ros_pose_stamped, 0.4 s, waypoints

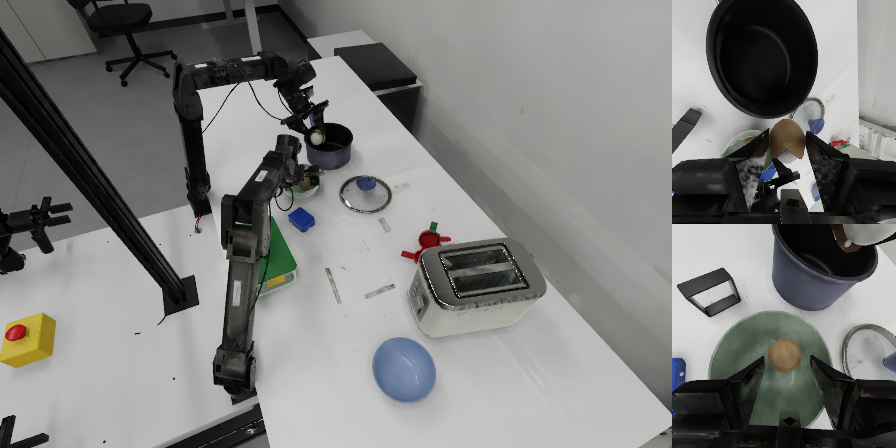R 335 201 44, 43 43 -79, 86 -46 21, 59. L 412 281 151, 37 -31 -87, 74 -47 49, 48. Camera 123 -568 798, 24 58 -78, 92 -39 0
right_pose: {position: {x: 0.3352, y: 0.2015, z: 0.0438}, orientation: {x: -0.795, y: -0.513, z: -0.315, w: 0.070}}
right_gripper: {position: 0.0586}
left_pose: {position: {x: 0.4123, y: 0.2808, z: 0.1510}, orientation: {x: 0.852, y: 0.458, z: 0.094, w: 0.234}}
left_gripper: {position: 0.0476}

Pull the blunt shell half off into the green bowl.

right_pose: {position: {x: 0.3347, y: 0.2004, z: 0.0812}, orientation: {x: -0.796, y: -0.513, z: -0.315, w: 0.070}}
right_gripper: {position: 0.0601}
left_pose: {position: {x: 0.4124, y: 0.2806, z: 0.1512}, orientation: {x: 0.853, y: 0.457, z: 0.094, w: 0.235}}
left_gripper: {position: 0.0046}
